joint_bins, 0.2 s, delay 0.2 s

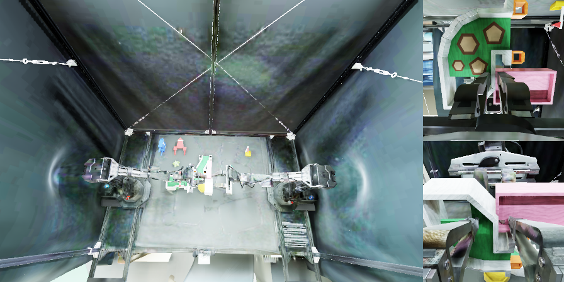R joints -8 -10 47 -14 -27 12, 29 -12 220, 1 98 -21, 100 -1 0, 33. L joints 7 -9 46 15 -27 -11, 32 20 220, 0 -98 -21, 100 0 1, 6. Camera -234 9 1226, 45 -1 -90, 2 -100 2

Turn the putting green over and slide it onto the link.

126 127 129 125 127 130 132 128 128 128 128 128 128 0
